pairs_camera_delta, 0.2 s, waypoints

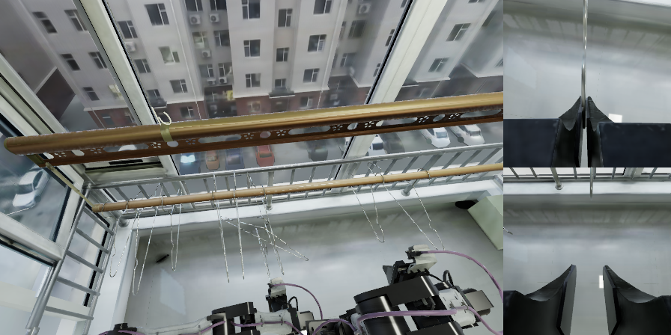R 435 312 739, -10 -38 92, 99 -9 7, 29. L 89 525 1007, -20 -37 91, 97 -21 13, 3. Camera 859, -3 -63 -78

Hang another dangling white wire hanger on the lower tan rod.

R: position x=+0 y=+0 z=+0 rotation rx=+0.1 ry=-0.4 rz=+0.4 grip=+1 | L: position x=+0 y=-1 z=+0 rotation rx=+0.4 ry=+0.5 rz=+0.0 grip=-3
